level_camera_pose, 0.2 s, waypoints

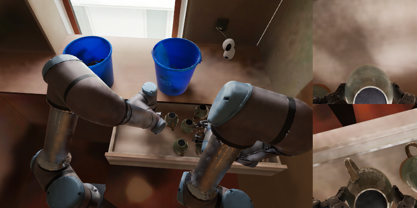R 287 1018 407, -1 100 0, -95 -1 31, 85. L -23 1019 578, -1 100 -1, -97 -1 23, 85. Camera 946, 1 82 57, 100 -2 0
R572754352499600500405499531085 L494755394499600499403499523085

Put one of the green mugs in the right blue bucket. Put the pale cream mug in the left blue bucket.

R572732354499600500406499533044 L494732397500600500403500522045
